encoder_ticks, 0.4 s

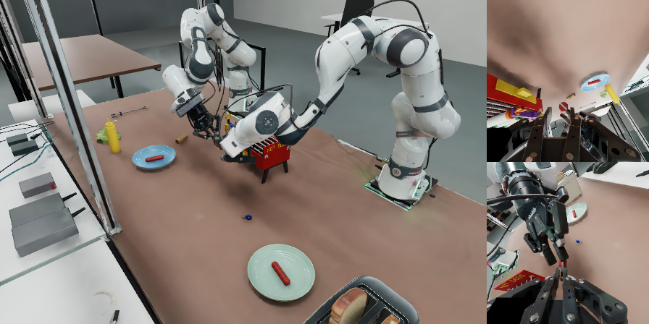R joints -2 40 46 -99 37 149 -56, 543 26 217, -10 79 -61, 81 -29 -51, 7. L joints -20 25 -8 -105 -68 127 -43, 544 68 221, -12 -79 -60, 91 -33 26, 32. Camera 1126 908 806, -53 -65 -55, -78 63 0
2027,2507,2575,926,2472,3739,1412,7,1820,2333,1962,851,1275,3493,1555,32

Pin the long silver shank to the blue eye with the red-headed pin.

2026,2507,2580,924,2475,3740,1408,0,1829,2328,1963,849,1274,3480,1564,32
